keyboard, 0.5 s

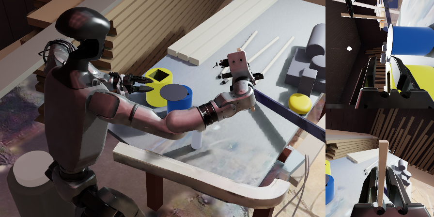R 234 654 971, 12 2 99, 94 -31 -11, 11. L -47 826 1089, 99 0 -13, 0 100 -2, 26. Camera 957, 0 65 76, 100 0 0

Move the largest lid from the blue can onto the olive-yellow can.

R> x11 L> d11 f13 s7
